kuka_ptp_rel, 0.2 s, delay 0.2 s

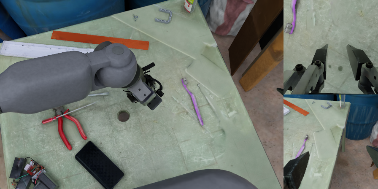R joints -137 53 113 123 54 -31 -49, 294 -453 243, 75 30 -60, 38 -93 2, 88. L joints 145 70 -103 -102 -13 11 54, 391 -93 87, 2 -32 -95, -45 84 -29, 29. Camera 103 8 916, 34 -8 -94, -24 -97 0

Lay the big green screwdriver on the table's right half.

L: PTP_REL {A1 -1.02, A2 -5.46, A3 0.90, A4 0.01, A5 -2.13, A6 2.89, A7 2.17}
L: GRIP(37.3)
